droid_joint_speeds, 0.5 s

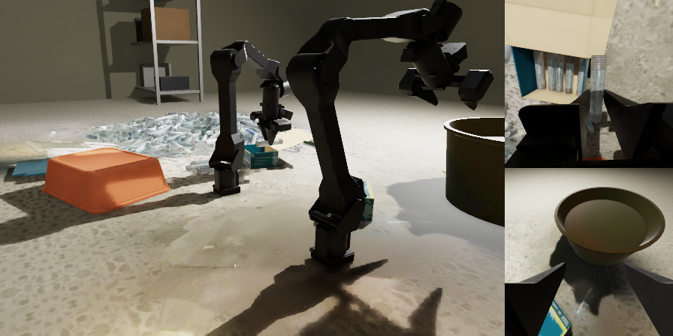R joints 1 70 74 -45 0 0, 351 -222 289, 76 1 -65, 2 -100 0, 86. L joints 27 88 66 -64 -4 29, 239 364 106, 2 9 -100, -4 -99 -9, 17. Camera -483 -732 389, 49 82 -28, 86 -51 0

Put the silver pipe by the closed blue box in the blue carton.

[0.00, 0.00, 0.00, 0.00, 0.00, 0.00, 0.00, 0.44, 0.48, 0.39, 0.22, -0.02, 0.71, 0.87]
